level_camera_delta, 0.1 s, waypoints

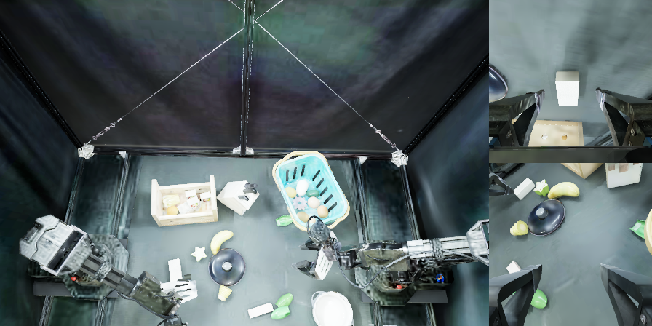R 186 1106 235, -73 67 14, 46 33 82, 67. L -196 1174 169, -8 93 36, -98 -1 -20, 66. Camera 1225, 2 90 45, 100 -2 0

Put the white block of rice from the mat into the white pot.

R500500500500500500500 L496516518501493500500
